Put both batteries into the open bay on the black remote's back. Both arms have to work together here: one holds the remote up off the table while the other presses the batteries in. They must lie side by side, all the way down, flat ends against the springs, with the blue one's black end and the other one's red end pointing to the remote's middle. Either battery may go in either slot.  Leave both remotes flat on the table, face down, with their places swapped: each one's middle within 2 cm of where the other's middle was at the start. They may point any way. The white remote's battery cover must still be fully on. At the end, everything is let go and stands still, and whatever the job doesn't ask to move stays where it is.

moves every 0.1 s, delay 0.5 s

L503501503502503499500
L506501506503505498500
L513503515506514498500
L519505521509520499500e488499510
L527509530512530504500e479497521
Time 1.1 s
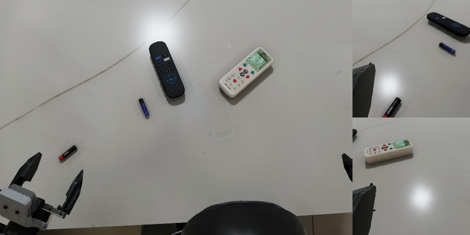C577 R582649272457526587590507543080e573657203 L447652263536525590593494464080e464661198

L534510534514538507500
L537510538515541513500
L536515536514541518500
L534517534514540525483e470476554
L532518532515539530483
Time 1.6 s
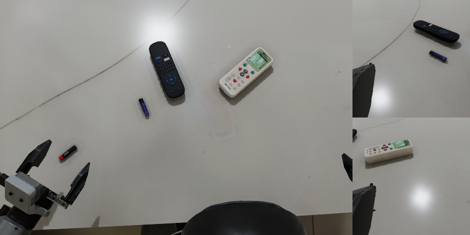C577 R582649272457526587590507543080e573657203 L453654270555516582583498445080e461661205

L531516530516536533490
L529516529517533534500
L525518527518530539500
L522519527518528541500
L521518527519525543500
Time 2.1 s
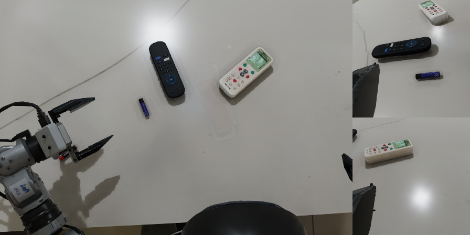C577 R582649272457526587590507543080e573657203 L467658287588526540531532410064e450655227

L520516528519523544500
L518513529520520545500
L517509531521519546500
L516507531522516547500e523478522
L517504533523515547500e527479521
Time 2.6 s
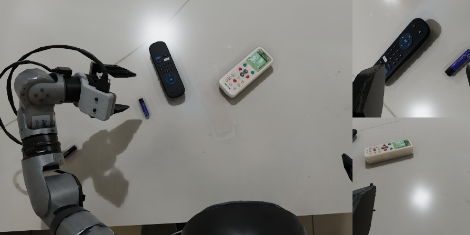C577 R582649272457526587590507543080e573657203 L478663300576563515471553420063e449642248

L514503530520510542500
L514501527517507536500
L507496521513503525500
L504492517510501517500
L500491512507500509500
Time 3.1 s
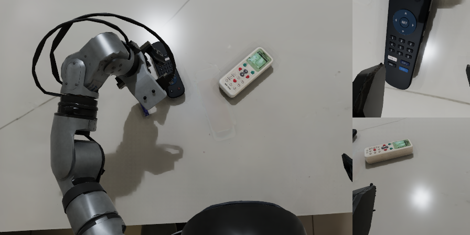C577 R582649272457526587590507543080e573657203 L487670313517596522416526452063e461634262

L502489509505500504500
L502488507504500500500
L503488506503500499500
L503488506503500499500
L503488506503500499500
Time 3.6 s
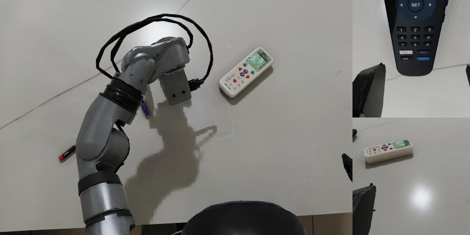C577 R582649272457526587590507543080e573657203 L490673320484592534408498461063e470631267

L502491504
L502494503
L501496502
L500498501
hold
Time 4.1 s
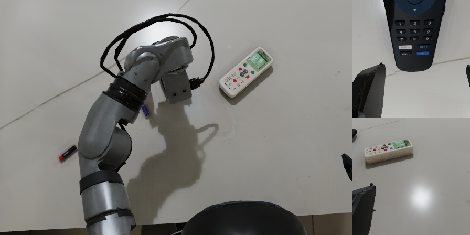C577 R582649272457526587590507543080e573657203 L490672321482592536408497461063e470631267

hold
L501503501
L502506502
L503514503500501500500
L502520503
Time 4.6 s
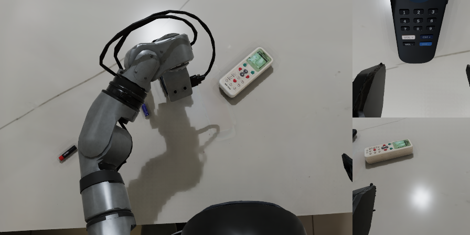C577 R582649272457526587590507543080e573657203 L490671321483591537408498461063e471630268

L501523503500501501500
L499525502
L497522501
L497520500
L497514499
L498511499
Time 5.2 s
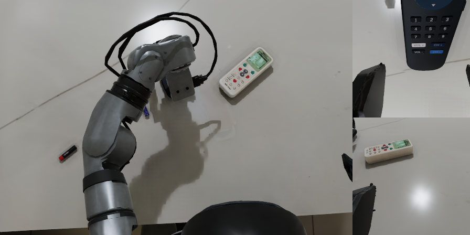C577 R582649272457526587590507543080e573657203 L493675323485591538407500463063e473631268

L498507499
L498505499
L498504498
L498504498
L499503498500500501460
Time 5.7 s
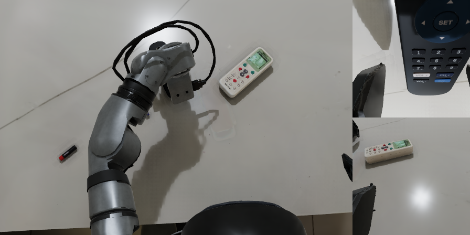C577 R582649272457526587590507543080e573657203 L492682323485591538407500463063e474633267

L498503499500500501460
L498502499500500501460
L498502500499500501460
L498502500499500501460
L498502499499500501460
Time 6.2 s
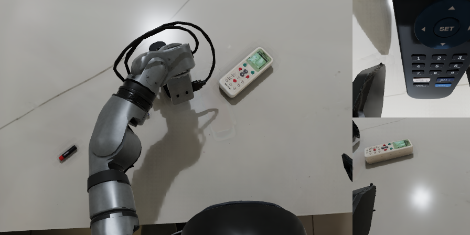C577 R582649272457526587590507543080e573657203 L492682323485591538407500463056e474633267

L499501499
hold
hold
hold
hold
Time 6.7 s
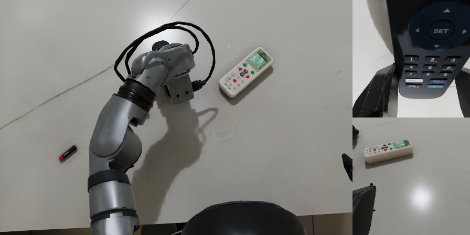C577 R582649272457526587590507543080e573657203 L492682323484591538407500463043e474633267

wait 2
L499497499
L499494499
L501483499501500497490
Re503493491 L505473500503501493490
R496500502501498503500e503494491 L510463497509503480490
R490498504503495506500 L515459492513504469490
R479496510505491514500 L519453489520505459490
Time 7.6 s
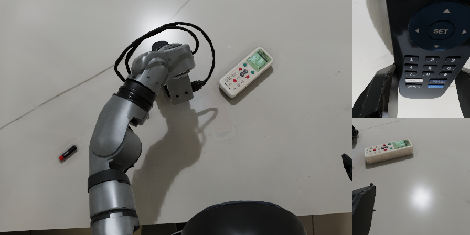C577 R582649272457526587590507543080e573657203 L492682323483591538407498463043e473633267

R472496513505487520500 L527446489525506453490
R457496518503481530500 L524442490531505451490
R447497522501476535500 L523438491535503450490
R439497525498472538494e499511530 L519436491541501453490
R436497525495471538494e497510534 L513434492544498456490
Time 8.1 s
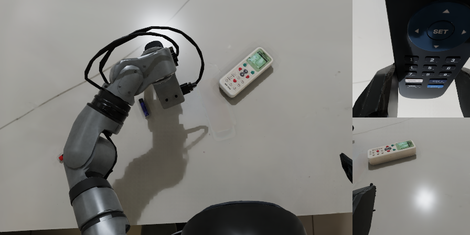C577 R580649273454523586589510545080e573656202 L490675319501590544408518464043e462636262

R433497526490470535500 L508434492547495460490
R432496527488469532500 L506436490548494462490
R432497526484469528500 L503444489545494470490
R433498525481469525500 L500453488541493477490
R441499521481473517500 L499468491530494485490
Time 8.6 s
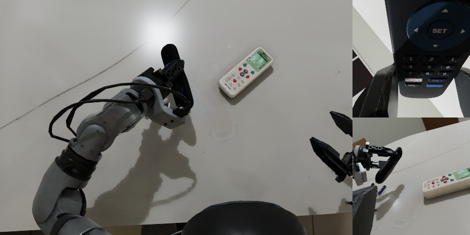C577 R561647282426494567559543568076e572661214 L499661312552546572442581490043e449648242

R449500517482477511500 L500480492521496491490
R464500511487484506500 L499488494512498496490
R474499507491489504500 L500492496506499498490
R485498502496494501500 L500494497503500498490
R490496500499497501500 L500494497
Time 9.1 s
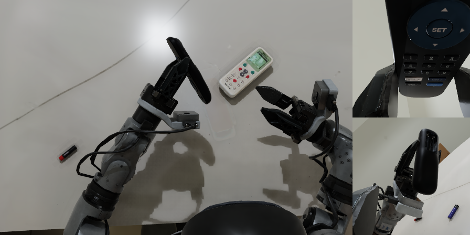C577 R533645294412470536504572569075e567663233 L503640308550471581482589542043e457662229

R494495499 L500494497
R495494499502498501500 L500493497
R496493499503498501500 L500494497
R496493499503498500500 L500496498
R496494499502498500500 L500498499
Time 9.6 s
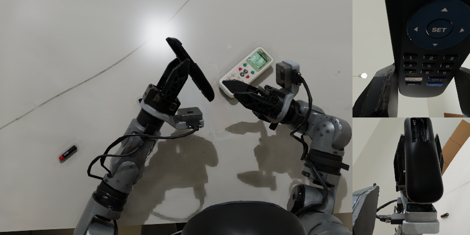C577 R521647298409469527488583555075e563661243 L503638307547460579484584552043e460664229

R497496499
R498498499
hold
hold
hold
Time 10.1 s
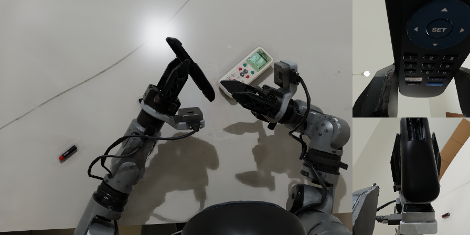C577 R520646298408469525487582555075e562661244 L503636306546457578486583554043e460664229

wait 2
R497498501501500501500
R494497502
R485494504502501503500
R477492506502502503500
R473490508503502503500
R473490509503502502500
R476493508
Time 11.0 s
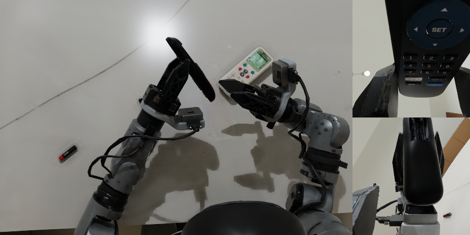C577 R519645298408468524486582556075e561661244 L503636306546457578486583554043e461664229

R479496507
R485499505
R489500503
R494502502
R496503501
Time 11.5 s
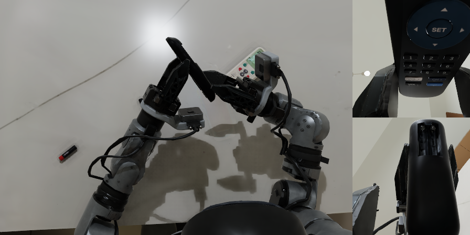C577 R510640300411462524483578560075e554661246 L503636306546457578486583554043e461664229

R497503500499500500460
R497503500499500500460
R497503500499500500460
R498501498499499501460 L499503501
R498501498500499501460 L499503501
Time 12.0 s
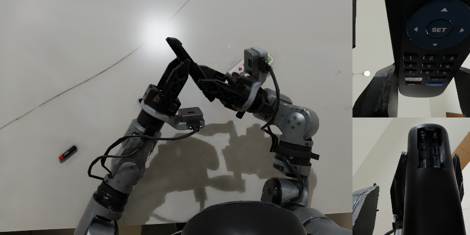C577 R505639302411462525483578560075e550660247 L503636306546457578486583554043e461664229

R498501498500499500460 L499502501
R498500498 L499502501
R499500498 L499501501
R499500498
hold
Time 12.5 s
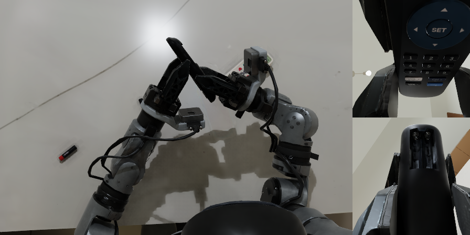C577 R505639303411463526485579560042e550660247 L503636306547456577486582555043e461664229

L500501501500500500526
L500500501500500500526
L500500500500500500522
R502500504 L501496498501501500505
R502500504 L501496498
R502500503 L501498499
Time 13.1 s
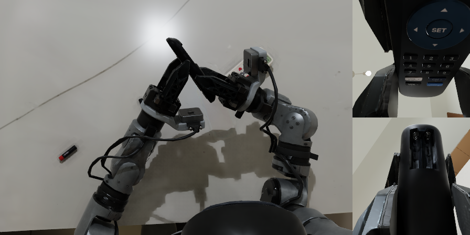C577 R505640302411463526484579560042e550660247 L503636306547457577486582555044e460664229

R501500502
L499501497
L497503494
L492508487
L488511482
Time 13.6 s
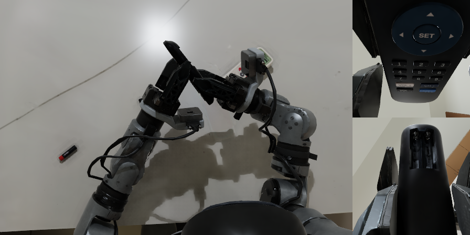C577 R504640301411462525483579559042e550660247 L503637306546458578485583554067e460664228

R502501498502501498490 L485517482491506503500
R504503496505502496490 L484521485482511506500
R509507491512505489490 L486525488473516512500
R513511487517506483490 L486527491469516516500
R519515479525504475490 L487528495466515523500
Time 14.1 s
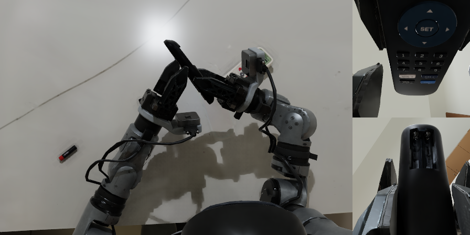C577 R504640302411463525484579560042e550661247 L501639304547458578485583554067e458663226

R523517474530502470490 L486530497464514528500
R526520470533498467490 L485530499465509534460
R527520469534495467490 L483532498466506538460
R530522467532489466490 L483535496468501542473
R533523466530484466490 L480538495470497545492
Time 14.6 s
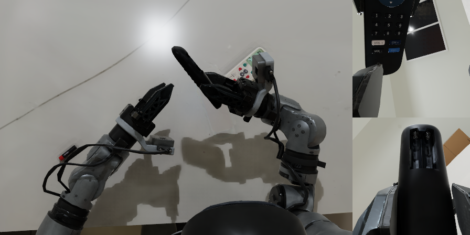C577 R509642299408472525498570571042e555662243 L495650298565495576476593528067e445651222

R536525466525480466490 L478539494471492546500
R538526466522478467490 L478538494473489547500
R535524470515479472490e534471490 L478533495477487542500
R532521474509480477490e530470493 L478528496480486537500
R523514482503486485490 L480519498486487526500
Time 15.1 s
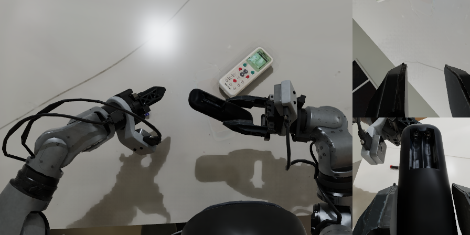C577 R522652283401514509512519598042e575658235 L490662298551568552425565489028e440634237

R515508488500492492490 L484512501492489518500
R509504495499498496490 L487506502497492510500e504492507
R508503500e505493498 L493501503499496504500e501491504
R506502502e504494498 L495500503500497502500
R505501503 L498500501
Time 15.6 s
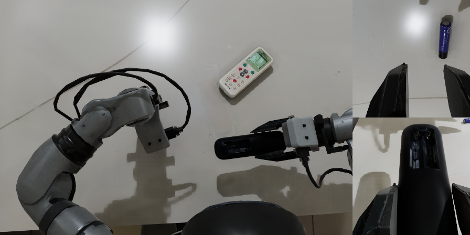C577 R535662269416552485480497598042e589648232 L485674295498596527406508466027e448634252

R504500503 L498498503
R505500503 L498497504
R505500503 L498498504
R503499502 L498498503
R502500501 L499498502
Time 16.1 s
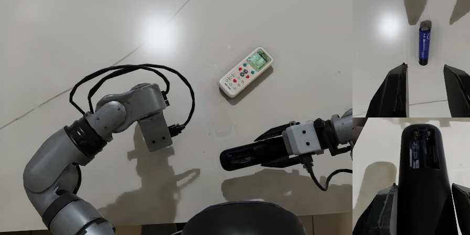C577 R536663267418554481476498597042e591645232 L482676295488597523408498461027e450633255

L500498501
hold
hold
hold
L500502502
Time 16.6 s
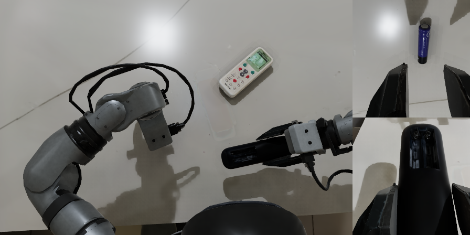C577 R537663268418554482478498598042e591645232 L481676295488597523408498460027e450633255

L499504503
L498510506500501500500
L498514507e500494502
L498518506e501494503
L496519503499501500500
L497518500
L499514500
L499511498
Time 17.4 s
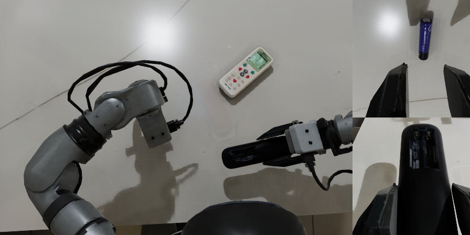C577 R537664268418554483478498598042e591645232 L481677297488596524409499459027e450633255

L500509498
L500506498
L500505498e501496502
L500504497e500496501
L500503497
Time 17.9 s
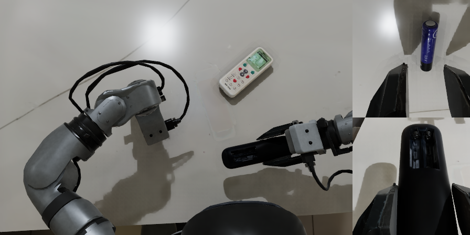C577 R537664268418554483478498598042e591645232 L480683299489596525408500460027e450632256

L500503497498501500472
L500502498499501500472
L500502499499501500486
L501501499499500500491
L500501499499500500491
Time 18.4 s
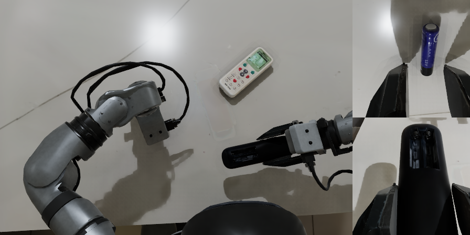C577 R537664268418554483478498598042e591645232 L480684299488596525408499461027e450632256

L500501499500500500491
hold
hold
hold
hold
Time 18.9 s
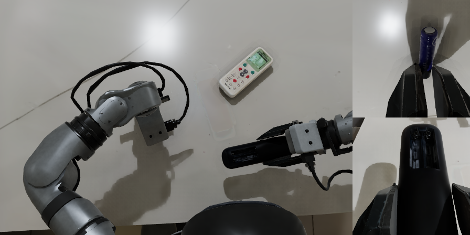C577 R537664268418554483478498598042e591645232 L480684299489596524408499461009e450631256

L500498499
L500495500
L503485498501503499491
L506476497503507498491
L521463490509520493491
L534457483514531490491
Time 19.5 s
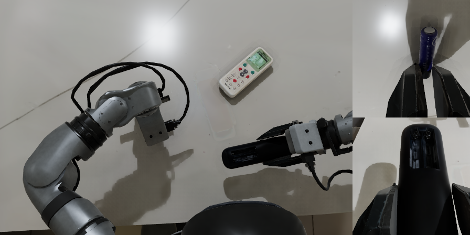C577 R537664268418554483478498598042e591645232 L480684299489596524408499461009e450631256

L545455476518542487491
L552456473519547487491
L553460471519550489491
L553464468519551490491
L552470467518552493491
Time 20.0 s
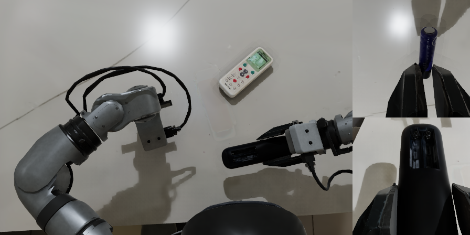C577 R537664268418554483478498598042e591645232 L485675295499595531402506479009e448628254

L553474466517552496491
L551481468516549499491
L546488470515544502491
L542494477513536503491
L539498483511530504491e544504523
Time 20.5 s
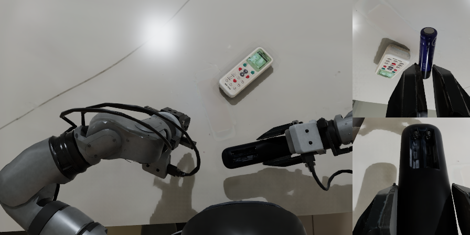C577 R537664268418554483478498598042e591645232 L508660281543582538418518554009e447623253

L527505494507517503491e534508515
L519506503504506501491
L510504510503498500491
L508503506
L504501505
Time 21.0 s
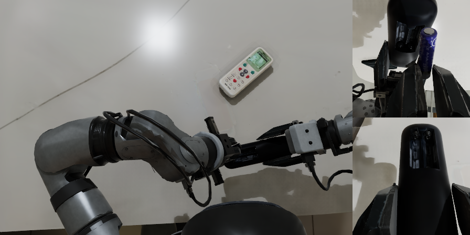C577 R537664268418554483478498598042e591645232 L529654268561577518467504594009e458623263

L503499504
L502498504
L502498503
L502498503
L502498503
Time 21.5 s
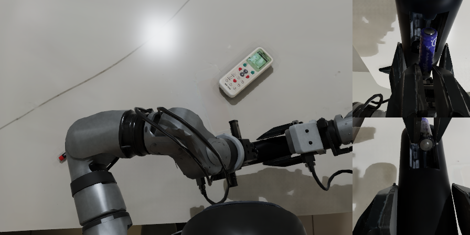C577 R537664268418554483478498598042e591645232 L536657267561578514478500597009e467626267

L502498503
L501499502
hold
hold
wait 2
L501500500500501500491
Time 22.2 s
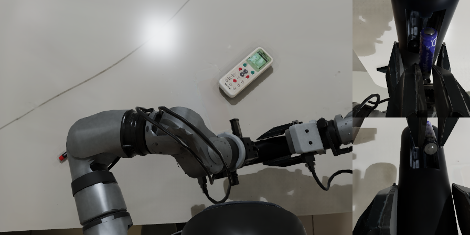C577 R537664268418554483478498598042e591645232 L536657268561578515477499597009e468626267

L502502500501502499491
L502504500
L501505501
L500504500500502500491
L499505499
L499505499
L498505499
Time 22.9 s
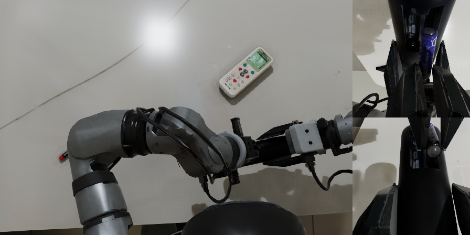C577 R537664268418554483478498598042e591645232 L537657269562577516477499597009e468626267

L497505499
L497505499
L496505500
L497504500
L497504500
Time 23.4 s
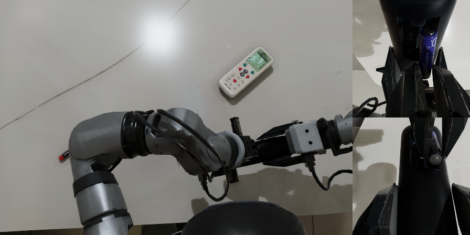C577 R537664268418554483478498598042e591645232 L537659269562577515478499598009e467629267

L498503500
L498502500
L498501499
L498501499
L498501499
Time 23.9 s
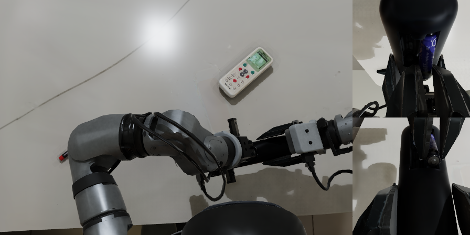C577 R537664268418554483478498598042e591645232 L536661269563577515478499598009e467630266

L498501500
L500500500
hold
hold
hold
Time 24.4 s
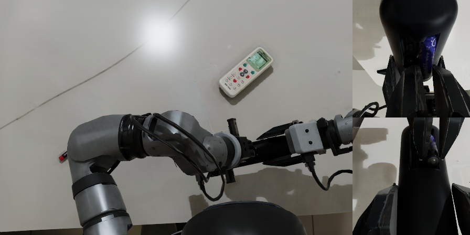C577 R537664268418554483479498598042e591645232 L536661269563576515479498598009e466630266

L500500499500500500514
L500500499500500500511
L500500499500500500508
hold
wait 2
L501498500
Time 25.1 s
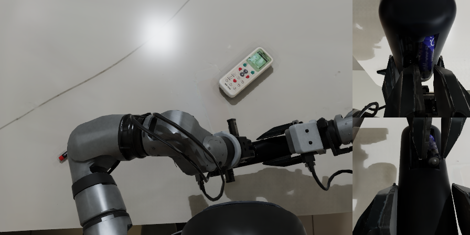C577 R537664268418554483478498598042e591645232 L536661269562577515478498598015e466630266

L502498500
L505497500
L508497500
L510497500
L511498501500501500500
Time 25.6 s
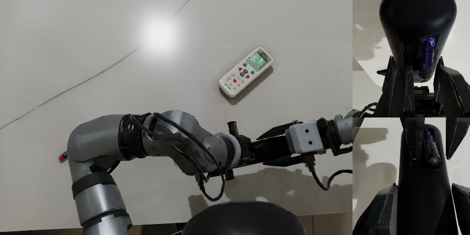C577 R537664268418554483478498598042e591645232 L536661269562577515478499598019e467630266

L509499500
L507500501
L503500502
L502500502
L501500502
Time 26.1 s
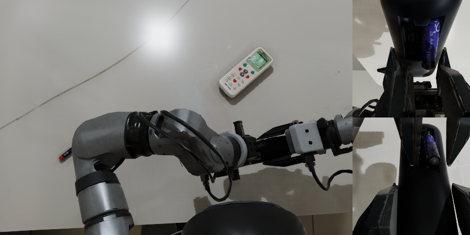C577 R537664268418554483478498598042e591645232 L539659269563577515479498598019e469629267

L501500502
hold
hold
hold
hold
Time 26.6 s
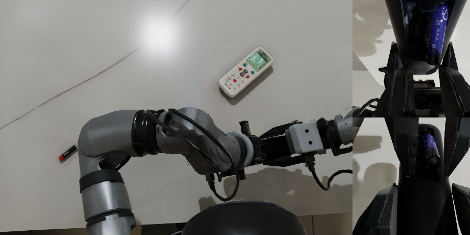C577 R537664268418554483478498598042e591645232 L540659269562577514480498598019e471629268

L500500500500500501480
L500500500499500501480
L500500500500500501492
hold
hold
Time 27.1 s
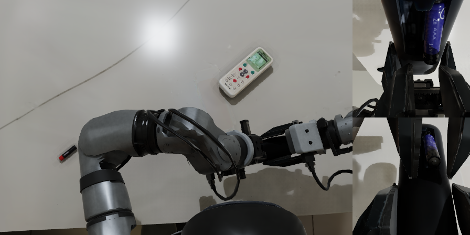C577 R537664268418554483478498598042e591645232 L541659269562577515480498598019e471629268

hold
L499500500
L498500501
L497501502
L495501503
